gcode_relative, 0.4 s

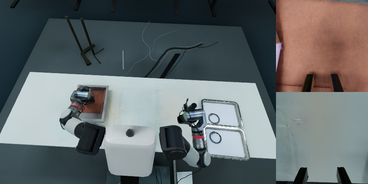R 217 -380 181, 13 2 -99, 2 -100 -2, 45. L 411 443 21, 21 2 -98, 9 -100 0, 25. Camera -166 -33 1343, 47 2 -88, 5 -100 1

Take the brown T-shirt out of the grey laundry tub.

T2 G91 G1 X-0.2 Y0.0 Z1.8 A0.0 B0.0 C0.0 S25.0
